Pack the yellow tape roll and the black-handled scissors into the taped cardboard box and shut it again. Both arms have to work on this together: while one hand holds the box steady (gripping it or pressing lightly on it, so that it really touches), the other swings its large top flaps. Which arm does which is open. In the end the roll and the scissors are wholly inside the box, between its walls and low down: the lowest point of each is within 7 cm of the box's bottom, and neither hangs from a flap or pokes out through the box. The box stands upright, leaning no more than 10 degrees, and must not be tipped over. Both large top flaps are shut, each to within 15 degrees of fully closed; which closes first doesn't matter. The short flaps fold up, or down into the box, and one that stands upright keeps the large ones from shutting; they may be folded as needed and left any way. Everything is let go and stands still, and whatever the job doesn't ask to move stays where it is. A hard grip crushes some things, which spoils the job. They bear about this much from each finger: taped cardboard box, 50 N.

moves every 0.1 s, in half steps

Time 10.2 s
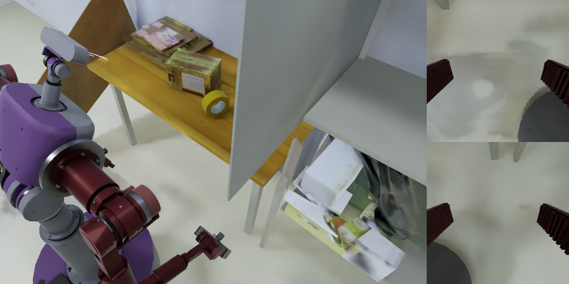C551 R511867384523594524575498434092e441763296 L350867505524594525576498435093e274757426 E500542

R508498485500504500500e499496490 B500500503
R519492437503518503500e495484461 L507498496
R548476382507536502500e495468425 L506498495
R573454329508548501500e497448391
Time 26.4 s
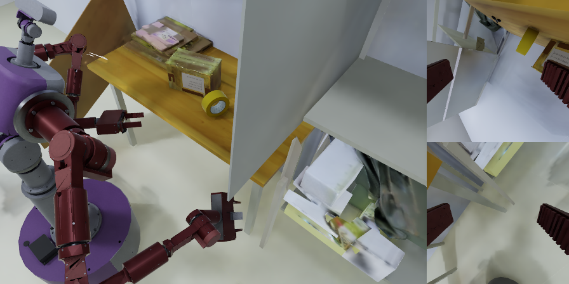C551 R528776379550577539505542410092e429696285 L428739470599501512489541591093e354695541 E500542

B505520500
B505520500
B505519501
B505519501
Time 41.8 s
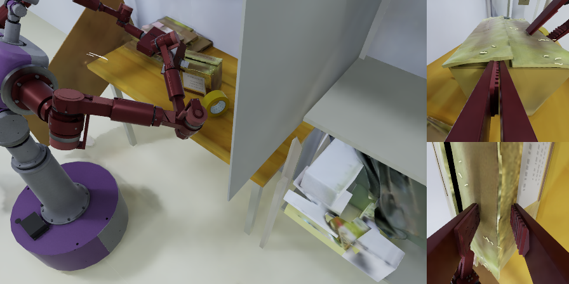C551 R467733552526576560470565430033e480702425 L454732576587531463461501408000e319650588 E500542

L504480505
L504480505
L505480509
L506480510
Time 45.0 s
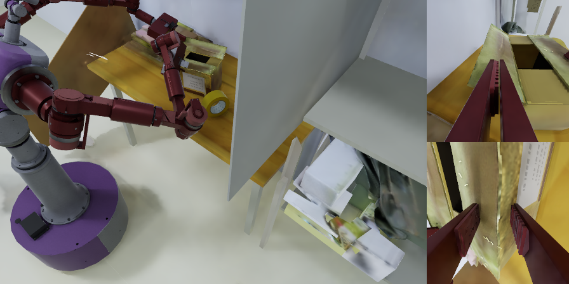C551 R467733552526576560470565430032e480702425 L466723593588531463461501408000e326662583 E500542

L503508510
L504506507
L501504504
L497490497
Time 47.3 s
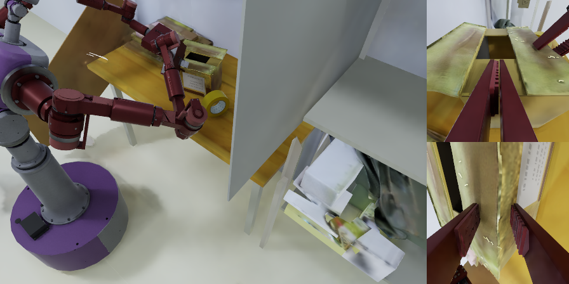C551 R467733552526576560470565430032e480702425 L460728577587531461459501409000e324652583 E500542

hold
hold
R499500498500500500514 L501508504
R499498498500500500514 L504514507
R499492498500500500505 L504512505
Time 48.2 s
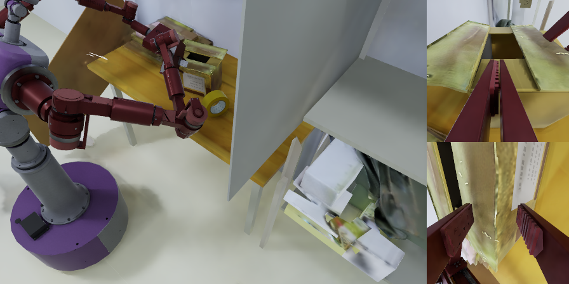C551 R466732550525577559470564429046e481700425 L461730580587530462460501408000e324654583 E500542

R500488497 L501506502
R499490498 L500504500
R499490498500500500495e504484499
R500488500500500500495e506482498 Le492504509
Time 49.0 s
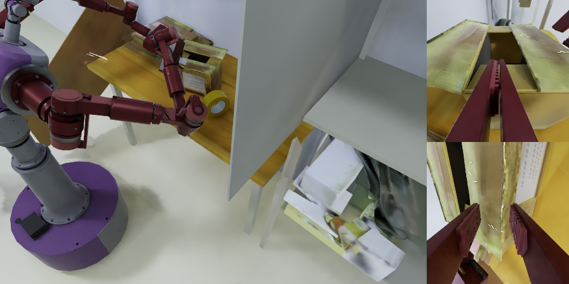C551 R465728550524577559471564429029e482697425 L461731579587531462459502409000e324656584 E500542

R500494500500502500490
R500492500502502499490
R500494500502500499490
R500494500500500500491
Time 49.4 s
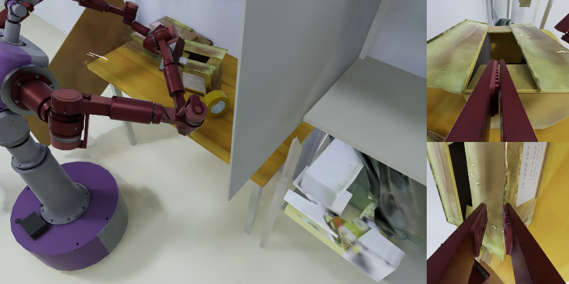C551 R466728550525577559470564429015e482697425 L461731579587531462459502409000e324656584 E500542

R500494500500500500492e504484499
R500492500500500500494e504484499
R500494500500500500495
R500494500500500500495
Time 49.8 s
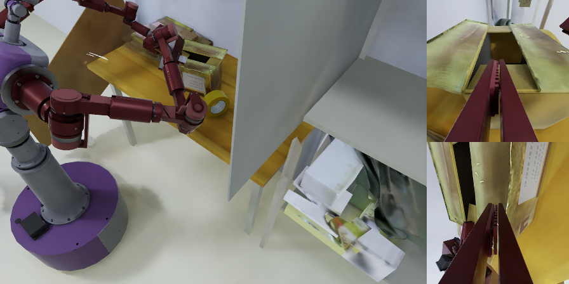C551 R465726550525577559471564429000e482695425 L461731579587531462459502409000e324656584 E500542

R500494500
R500494500
R500494500 Le492504509
R500496500500500500505 Le492504509
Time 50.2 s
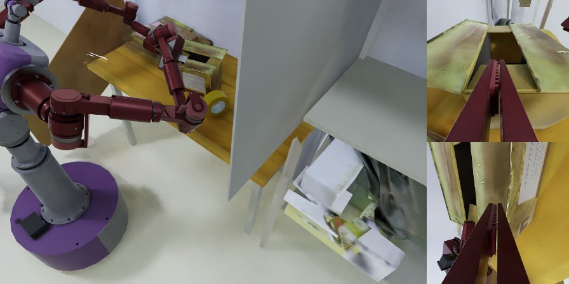C551 R465725549525577559470564429000e482694426 L461731579587531462459502409000e323656585 E500542

hold
hold
hold
hold
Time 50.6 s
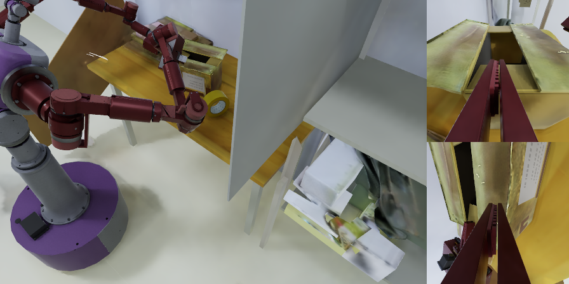C551 R466725549525577559470564429000e482694426 L461731579587531462459502409000e323656585 E500542

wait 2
L498502501
L500504500
L500506500
hold
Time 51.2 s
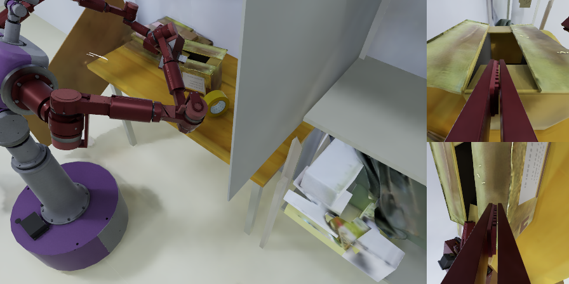C551 R466725549525577559470564429000e482694426 L461731579587530462459501409000e323657585 E500542

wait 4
R503500503e500500503
R516496513497502500500e498498513
R534494524494504500500e495494528
R544490533492506499500e491492539
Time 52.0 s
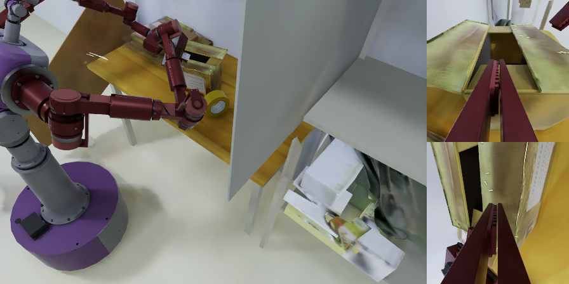C551 R470725553526579556469562428000e481693430 L461731579587530462459501409000e323657585 E500542

R554490538490508501500e488488550
R556490541487506503500e482484560
R556492541483506504500e479478568
R549494539481506506500e474472575
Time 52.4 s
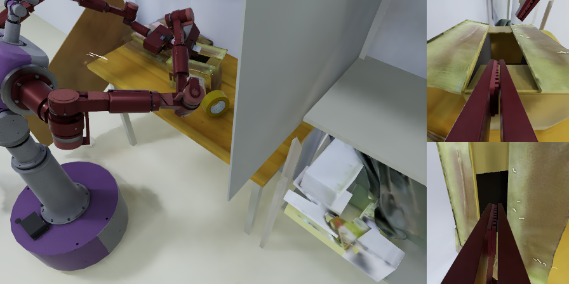C551 R483723561527585545464552423000e478689442 L461731579587530462459501409000e323657585 E500542

R540496537478504508500e468470577
R529500531478502511500e464468578
R515504524478500514500e462466572
R503508516476498515500e459462569
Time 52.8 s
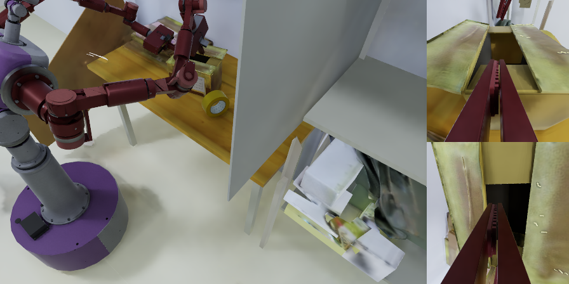C551 R488724566520593530460535415000e470683458 L461731579587530462459501409000e323657585 E500542

R489510512478498514500e456462566
R480510504478496514500e456464559
R473512499479494515500e458468552
R472510498483496514500e461470544
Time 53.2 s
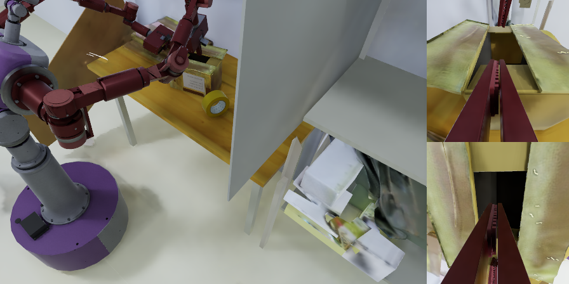C551 R485726567509599515460517410000e462676469 L461731579587530462459501409000e323657585 E500542

R473508496486496512500e468476533
R478504495489496509500e474480525
R485502497494498505500e485488516
R494502500e494496505
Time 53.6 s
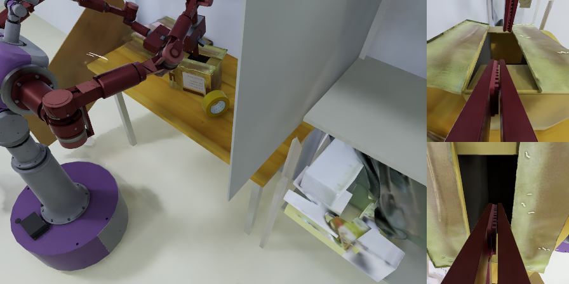C551 R481727566503600508461509408000e458672473 L461731579587530462459501409000e323657585 E500542

hold
hold
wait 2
R500512497
R500522494500502500500
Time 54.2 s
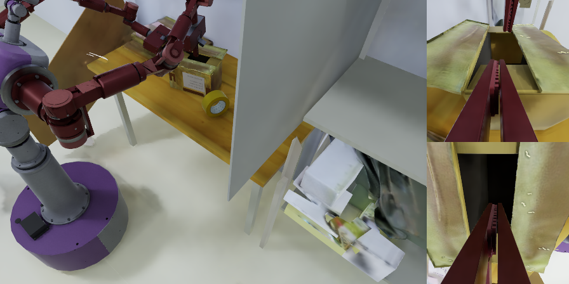C551 R481728566503600509461509408000e458673473 L461731579587530462459501409000e323657585 E500542

R502528493500504500500
R500524494
R499524496
R497526497
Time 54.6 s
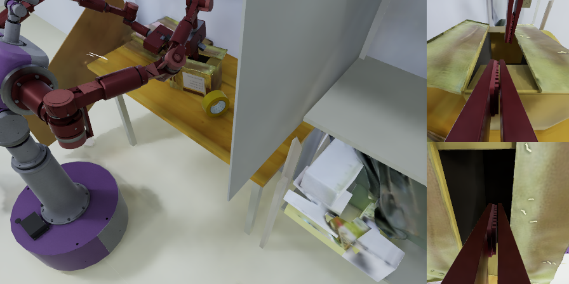C551 R481733565503600509460509409000e459677472 L461731579587530462459501409000e323657585 E500542

R499522496
R498508494
R497498490
R498486491
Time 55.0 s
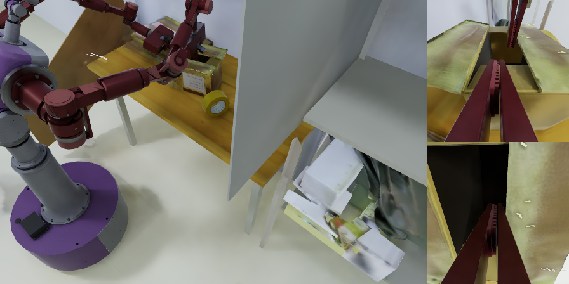C551 R480734563503600509460509409000e461679470 L461731579587530462459501409000e323657585 E500542

R498478494
R498474494
R496474493
R498484494
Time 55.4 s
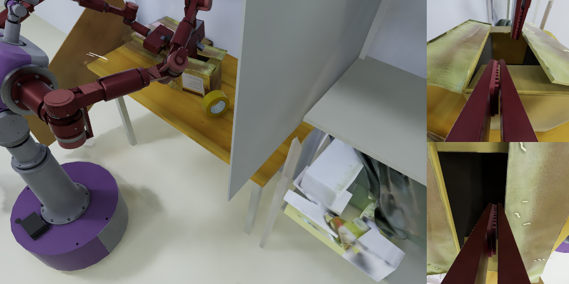C551 R480730562503600508460509409000e462677469 L461731579587530462459501409000e323657585 E500542

R496484493
R495478488
R497482490
R495484488
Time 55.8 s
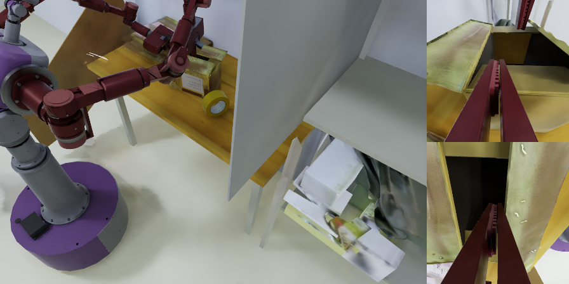C551 R479726560503600508460509409000e463676468 L461731579587530462459501409000e323657585 E500542

R494480484
R494480481
R493484480
R489488478
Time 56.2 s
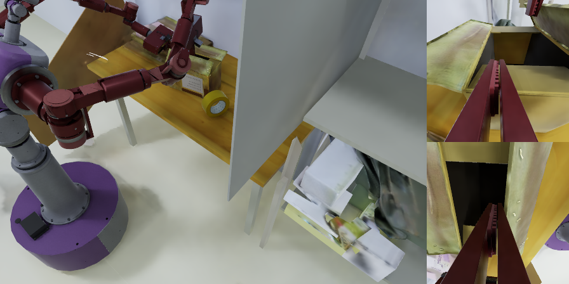C551 R477722556504600509460509409000e466676465 L461731579587530462459501409000e323657586 E500542

R490488477 Le494504508
R490488477 Le494504508
R491492477
R489496475
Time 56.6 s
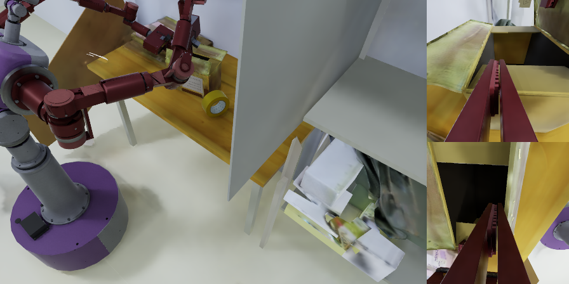C551 R475720551504600508460509409000e469678461 L461731579587530462459502409000e322657586 E500542

R491498474
R491498474
R489498475
R489504475
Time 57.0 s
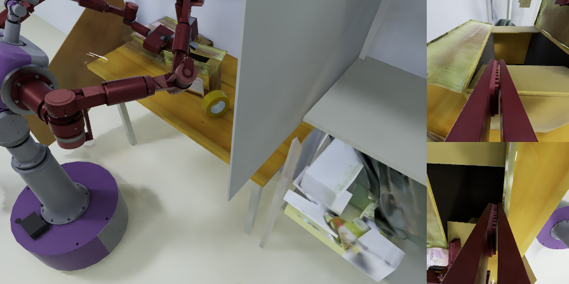C551 R473719546504600508460509409000e471680457 L461731579587530462459502409000e322657586 E500542

R491510477
R492512478
R490510479
R493508485
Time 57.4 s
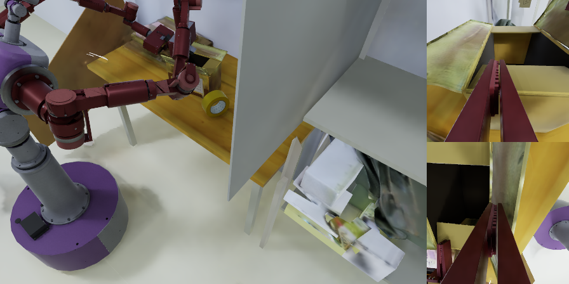C551 R471721542504600508460509409000e473683453 L461731579587530462459502409000e322657586 E500542

R495510488
R497512490
R497514490
R497512490
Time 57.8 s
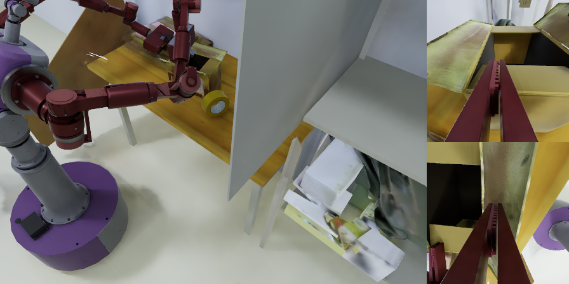C551 R470723539504600508460509409000e474685451 L461731579587530462459502409000e322657586 E500542

R496508493
R498494494500502500540 L500494500
R496478493500502500540 L500486500
R496474493500500500540 L500482500
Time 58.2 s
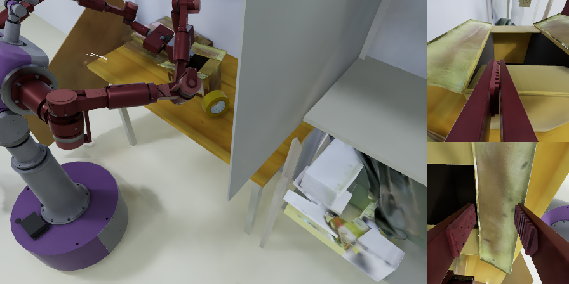C551 R469722538503600508459509409048e475685450 L461731578587531462459502409000e322657586 E500542

R496474493500500500540 L500484500
R498482494500500500530 L500488500
R499492498500500500510e505486496 L500494500
Re505488496
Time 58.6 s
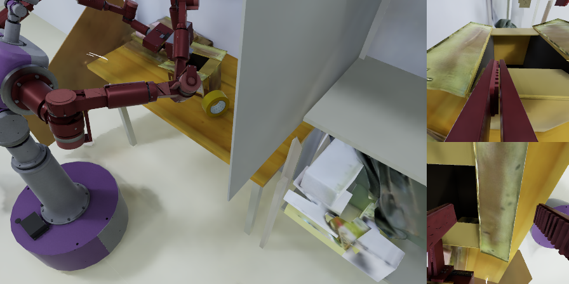C551 R468719537503600508460509409084e475682450 L461729579587531462459502409000e322655586 E500542

hold
hold
hold
R516504494499500498500e505498493
R560510481499500493500e515490474
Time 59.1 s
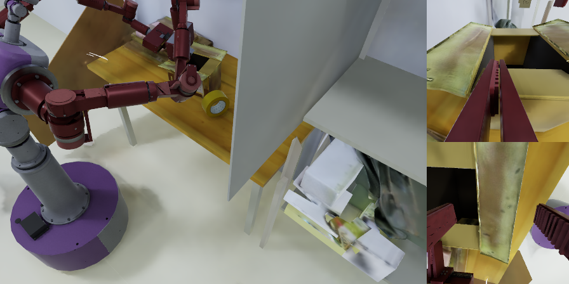C551 R471719536505600508460509409085e476681447 L461729579587531462459501409000e322655586 E500542

R615514459497498484500e527480445
R663518432495498478500e535472423
R697516401491498474500e538466402
R718514370487498472500e535462389
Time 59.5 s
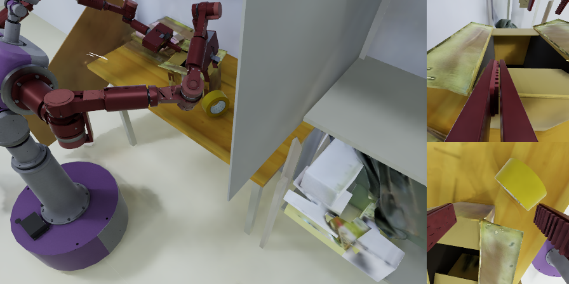C551 R506723520521598503465511407085e483675431 L460729579587531462459501409000e321655586 E500542

R721508343485498473500e528464382
R709504323482498476500e518468379
R682502316480500480500e510470389
R647500330483500483500e504476402
